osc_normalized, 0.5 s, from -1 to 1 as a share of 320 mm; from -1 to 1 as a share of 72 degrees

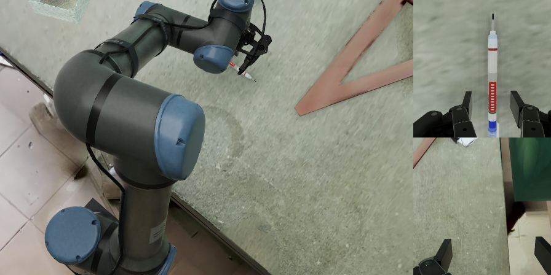R 371 -320 410, 47 -2 -88, -1 -100 2, 88. L 582 305 21, 0 0 -100, -100 -4 0, 44. Camera 85 -34 1262, 22 19 -96, 64 -77 0

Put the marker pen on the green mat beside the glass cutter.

[0.000, 0.000, 0.000, 0.000, 0.000, 0.000, -1.00, 0.002, -0.002, -0.003, 0.001, -0.002, -0.001, 1.00]
